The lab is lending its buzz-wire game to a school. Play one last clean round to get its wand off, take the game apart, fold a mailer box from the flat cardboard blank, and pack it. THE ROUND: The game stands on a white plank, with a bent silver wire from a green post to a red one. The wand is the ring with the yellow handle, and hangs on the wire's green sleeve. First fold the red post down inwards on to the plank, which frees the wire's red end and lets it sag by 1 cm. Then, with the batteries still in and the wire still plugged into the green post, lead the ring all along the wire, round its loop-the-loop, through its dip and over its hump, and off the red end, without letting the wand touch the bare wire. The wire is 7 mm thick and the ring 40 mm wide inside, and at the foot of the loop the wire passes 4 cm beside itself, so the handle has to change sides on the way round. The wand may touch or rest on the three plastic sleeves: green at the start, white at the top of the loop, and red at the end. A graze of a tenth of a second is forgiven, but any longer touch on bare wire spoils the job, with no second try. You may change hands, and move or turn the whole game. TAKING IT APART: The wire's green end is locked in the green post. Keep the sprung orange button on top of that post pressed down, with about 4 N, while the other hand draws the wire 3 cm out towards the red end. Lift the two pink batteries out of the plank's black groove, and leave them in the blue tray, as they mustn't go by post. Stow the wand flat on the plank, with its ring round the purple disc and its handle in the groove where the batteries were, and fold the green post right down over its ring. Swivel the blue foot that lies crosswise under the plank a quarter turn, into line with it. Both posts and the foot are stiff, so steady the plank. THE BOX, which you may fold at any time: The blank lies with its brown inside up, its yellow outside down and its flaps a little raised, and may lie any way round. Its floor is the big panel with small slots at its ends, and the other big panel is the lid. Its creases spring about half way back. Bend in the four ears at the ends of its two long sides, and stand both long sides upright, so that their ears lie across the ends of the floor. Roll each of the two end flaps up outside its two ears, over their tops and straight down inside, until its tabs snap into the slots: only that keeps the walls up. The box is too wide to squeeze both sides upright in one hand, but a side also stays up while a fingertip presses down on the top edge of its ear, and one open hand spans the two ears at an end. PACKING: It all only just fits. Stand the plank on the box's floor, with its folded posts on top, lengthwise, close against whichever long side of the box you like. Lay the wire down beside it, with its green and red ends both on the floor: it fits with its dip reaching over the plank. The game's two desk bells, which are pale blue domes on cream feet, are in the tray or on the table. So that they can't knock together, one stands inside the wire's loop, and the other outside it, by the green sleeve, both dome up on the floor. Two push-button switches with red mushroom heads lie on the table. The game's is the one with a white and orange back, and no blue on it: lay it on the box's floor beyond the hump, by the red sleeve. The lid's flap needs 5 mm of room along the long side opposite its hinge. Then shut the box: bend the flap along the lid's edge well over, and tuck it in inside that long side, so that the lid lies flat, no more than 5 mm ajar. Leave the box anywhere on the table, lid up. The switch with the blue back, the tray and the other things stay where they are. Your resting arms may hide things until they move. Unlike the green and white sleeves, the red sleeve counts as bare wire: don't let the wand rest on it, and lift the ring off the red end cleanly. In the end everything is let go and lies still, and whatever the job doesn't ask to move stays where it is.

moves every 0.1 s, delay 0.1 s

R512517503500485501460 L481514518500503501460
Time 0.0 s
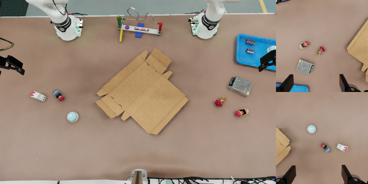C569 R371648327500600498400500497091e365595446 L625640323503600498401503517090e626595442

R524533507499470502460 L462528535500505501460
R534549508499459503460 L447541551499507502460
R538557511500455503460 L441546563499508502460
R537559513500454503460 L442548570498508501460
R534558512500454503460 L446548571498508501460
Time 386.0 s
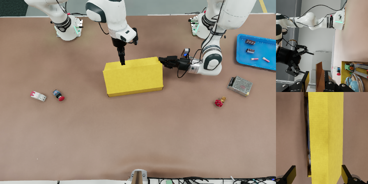C569 R475704377502598480512480403090e382595452 L527712382402495518497600509034e610608421

L488500502
L490501502498501498500
L493501501498501498500
L495501500498501498500
L496502499498501497500
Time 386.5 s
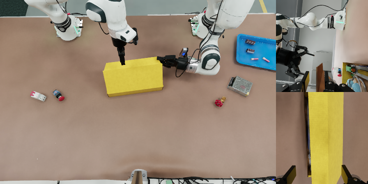C569 R476704377502598480512480403090e382595452 L525712383402494518496599509034e610608421

L496502499498501497500
L496502499498501497500
L496501499
L497499500
hold
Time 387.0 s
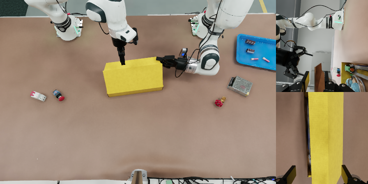C569 R476704377502598480512480403090e382595452 L524713383402497519498600508034e609608422

hold
L503499500
L503500500
L502501501
L501501502
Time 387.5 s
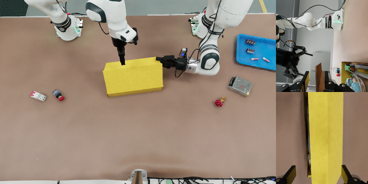C569 R476704377502598480512480403090e382595452 L524712382402497519499600507034e609608422

L501501503
L501501503
L501501502
L501500502
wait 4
L501499500500500501466
L500499500500500501466
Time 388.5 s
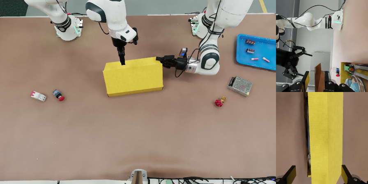C569 R476704377502598480512480403090e382595452 L524713383402497519499600508034e609608422

L500499500500500501466
L500499500500500501482
hold
hold
hold
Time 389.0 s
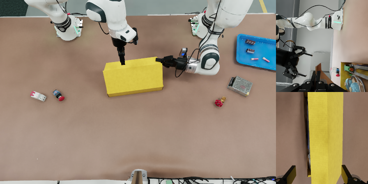C569 R475704377502598480512479403090e382595452 L524712383402497519499600508004e609608422

hold
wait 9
L500504502490500498496
L500508504481500497496
L499511505474499496496
L499514505472499494496
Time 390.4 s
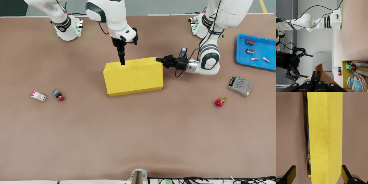C569 R475704377502598480512479403090e382595452 L524713383402497519497600499004e609607423

L499515505472499493496
L499514504471499493496
L499513502471498493496
L499512502471498493496
L499512501471498493496
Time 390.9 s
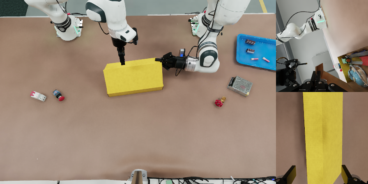C569 R475704377502598480512479403090e382595452 L524718386402507518501594466004e608606425

L500511500471498493496
L500511499471498493496
L500510499471498493496
L500510498471497494496
L500509497471497494496
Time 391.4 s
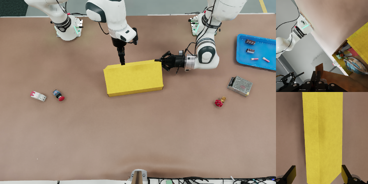C569 R475704377502598480512479403090e382595452 L524723387403518513505574433004e608603429

L500509497472498494496
L500509496472498494496
L501508496472498494496
L501508495471498493496
L501508495471498493496
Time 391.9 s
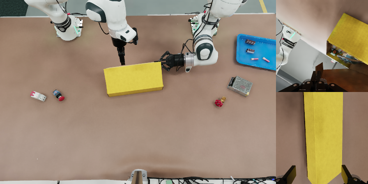C569 R475704377502598480512479403090e382595452 L524727387403525505508547412004e607602431

L501507494471498493496
L501510494472498493496
L501513495473498493496
L500512497474499494496
L499511498475499496496
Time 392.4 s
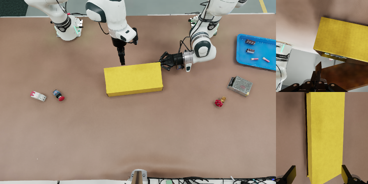C569 R475704377502598480512479403090e382595452 L524731387404528495510515402004e605602432

L499515498477498496496
L499519498479498496496
L499520497482498496496
L499520496485498497496
L500518495489498497496
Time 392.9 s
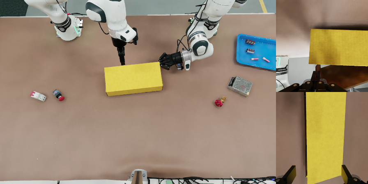C569 R475704377502598480512479403090e382595452 L523737388405529487511492401004e603604431

L500516495491498498496
L501514495493499497496
L502513497494499496496
L501510496496500496496
L501508496497500497496
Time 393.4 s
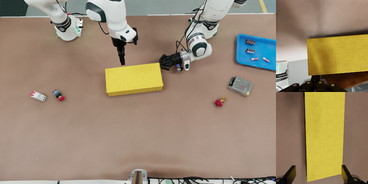C569 R475704377502598480512479403090e382595452 L524740389405528485512486402004e601606428

L501508496497500497496
L501508496497500497496
L501508496497500497496
L501508496497500497496
L501508496498500497496
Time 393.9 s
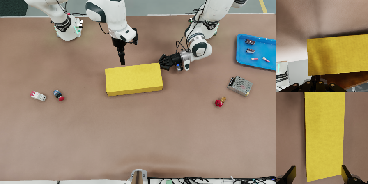C569 R475704377502598480512479403090e382595452 L524740389405528485511485402004e600607428

L500507497499499497496
L500506497
L500505498
L500505498
L500505498
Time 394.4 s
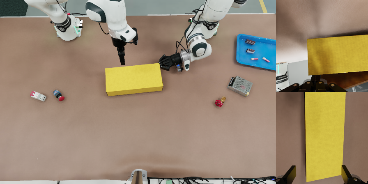C569 R475704377502598480512479403090e382595452 L524741388405528484512483402004e600607428

L500505499
L500505499
R508513501504500501460 L500506499502500498496
R515526501508500501460 L501506499504500497496
R517530501509500502460 L501506499504501497496
R523539500512500502460 L501506499506501498496
R528543498515500502460 L501506500507501498496
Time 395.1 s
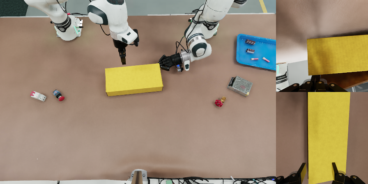C569 R477709378501599484512484402050e383598446 L524741388406529484512484402004e600607428

R525534497512500502460 L501506501506501498496
R527535495512501501464 L501506502506501498496
R526534494510501500481 L501506502507502498496
R523529495508501500492 L501506502507502499496
R517528496506500500500 L501505503507502499496
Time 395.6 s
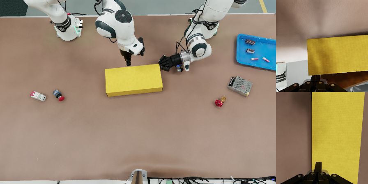C569 R484722378501600496513496401001e388604433 L524741387406529484513487402004e600607428

R512525497504500501500 L502505504507502499496
R508522497 L502505504507503499496
R507516497 L502505505507503499496
R507514497 L502505505506503499496
R508513496 L502504506505503499496
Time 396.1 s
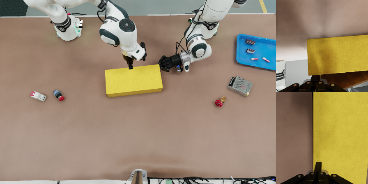C569 R485728379500600499513499401001e390608428 L524741386406529484514491401004e600607428

R508513496 L501504507503502499496
R508514496 L501503508502502499496
R507512496 L501503508
R505511496 L501503508
R503511497 L501503508
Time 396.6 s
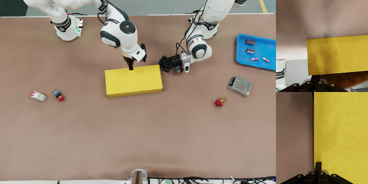C569 R485732379500600499513499401001e391610426 L524741386406530486513493401004e600607427

R503509497 L501503508
R504508498 L501503508
R504506498 L501503508
R504506499 L501503508
R504506498 L501503508
R504506498 L501503508
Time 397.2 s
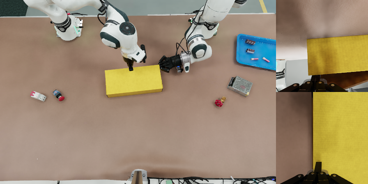C569 R485732378500600499513499401001e391610426 L524741386406530486513493401004e600607427

R504505499 L501503508
R504503499 L501503508
R504501499 L501503508
R503499498 L501503508
R503498499 L501503508
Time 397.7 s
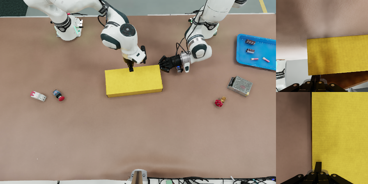C569 R486734378500600499513499401001e391611425 L524741386406530486513493401004e600607427

R501498500 L501503508
R500498501 L501503508
R499499501 L501503508
R498499501 L501503508
R497500501 L501503508
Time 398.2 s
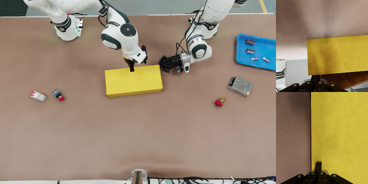C569 R487734378501600500513499401001e392612424 L524741386406530486513493401004e600607427

R497500500 L501503508
R497500500 L501503508
L501503508
L501503508
L501503508
L501503508
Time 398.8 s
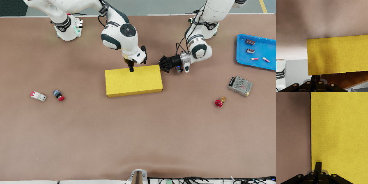C569 R486734378500600500512500401001e391612424 L524741386406530486513493401004e600607427

R500502498501499501500 L501503508
R500504494501498502500 L501503508
R501504494 L501503508
R504504493500499500500 L501503508
R507505492 L501503508
R506505494500500498500 L501503508
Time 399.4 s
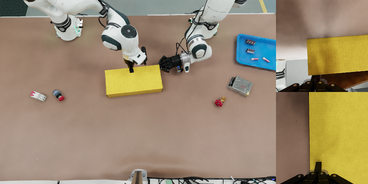C569 R486735377499600500513500401001e392613423 L524741386406530486513493401004e600607427

R506506495 L501503508
R502505497 L501503508
R500503498 L501503508
R500502498 L501503508
R500502498 L501503508
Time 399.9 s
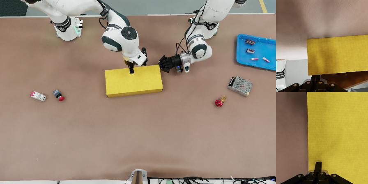C569 R486736376499600501512501401001e392614422 L524741386406530486513493401004e600607427

R501502498 L501503508
R501502499 L501503508
R501502499 L501503508
R500502499 L501503508
R499502500 L501503508
L501503508
R498501501 L501503508
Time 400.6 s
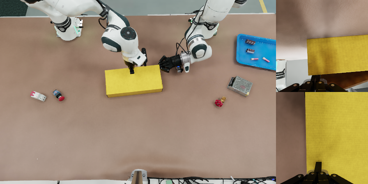C569 R487736375501600500512500401001e392614422 L524741386406530486513493401004e600607427

R498501502 L501503508
R498501502 L501503508
R498501502 L501501505501500500514
R498501502 L500499502500500501507
R498501502 L500498500500500501507
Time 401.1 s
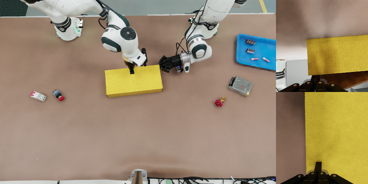C569 R487735375501600500512500401001e392614422 L524741385406530485513493401013e601607427

R498503504 L499498502
R498504504 L499498503
R498503504 L499498502
R498503504 L499498502
R498503504 L499498502
R498503504 L499498502
R498503504 L499498502
R498502503 L499498502
R498502504 L499499502
R498502503 L499498502
R498502503 L499498502
R498502503 L499498502
R498502504 L499499502
R498502504 L505494504
R498502503 L511489505500500502500
R498502503 L517487506
R498502503 L522485507
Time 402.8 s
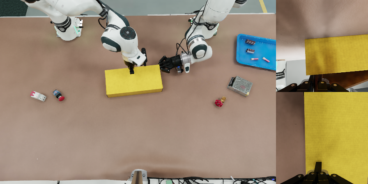C569 R487736375501600500512499401001e392613422 L524741385405530486512493401011e601607427

R500503502 L526484507
R502502500 L527483506
R503501499 L523483505
R504501498 L521483504
R505501496 L518481502
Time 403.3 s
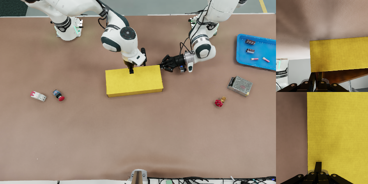C569 R486737376500600500513500401001e392613422 L530740387405530487511494401011e603606427

R505502496 L517481501
R506502496 L514480501499499502500
R505501496 L513481500
R504500496 L512482500498498502500
R503499497 L512483499498498501500
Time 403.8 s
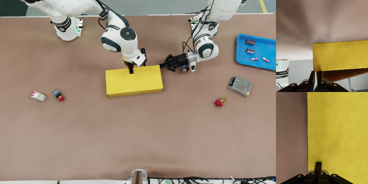C569 R486737377500600501513501401001e392613422 L534741388406531487512495401011e605605427

R503498497 L510482499498499502500
R503498497 L508480498497499502500
R503498496 L506479498497499502500
R503498496 L504479498497499502500
R503498496 L504479498497499502500
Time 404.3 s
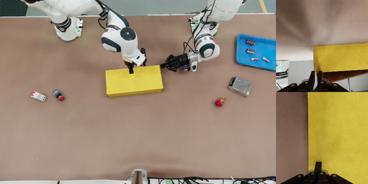C569 R485738377500600501513501401001e392613422 L536742388406531487512495401011e606605428

R503498496 L504479498497499502500
R503498496 L503481498497499502500
R503498496 L502484498
R503498497 L501489499
R502498497 L500495499
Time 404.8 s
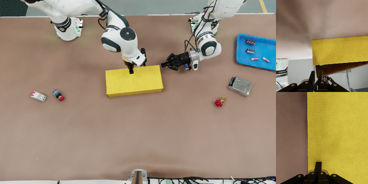C569 R486737376500600500513500401001e392613422 L537737388406530486513493401011e608603430

R502498497
R502499498 L499503499
L499504499
L499504499
L499504499
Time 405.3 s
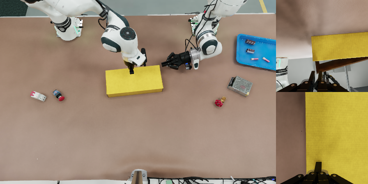C569 R486737375501600500513500401001e392614422 L537736388406529485513493401011e608602431

L499504499
L499504499
L499504499
L499504499
L499503498
L498501498
